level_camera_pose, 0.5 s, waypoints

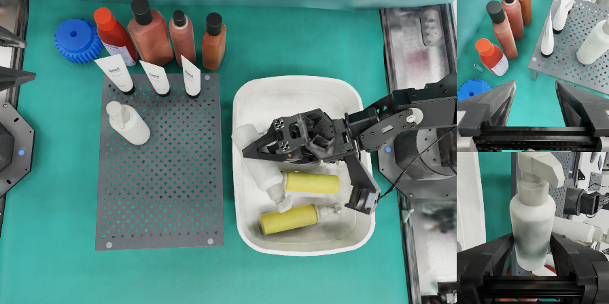R 73 481 88, -81 56 -18, -56 -83 -7, 41. L -270 413 206, 68 68 27, 36 0 -93, 46. Camera 691, 5 98 18, 100 -5 0
R518620272419556482444417493041 L433603301568568527536500407046

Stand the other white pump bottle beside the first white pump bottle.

R510614275412546490453418533000 L433603302568568527536500407047
